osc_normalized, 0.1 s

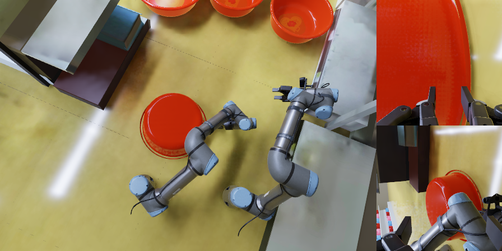R 597 -409 410, 12 88 -47, -7 -46 -89, 87. L 467 -96 46, -5 92 -39, 3 -39 -92, 32. Camera -17 72 1676, 27 -1 -96, 11 -99 4

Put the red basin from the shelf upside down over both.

[0.000, 0.000, 0.000, 0.000, 0.000, 0.000, -1.00, -0.001, -0.048, 0.094, 0.000, 0.000, 0.000, -0.66]
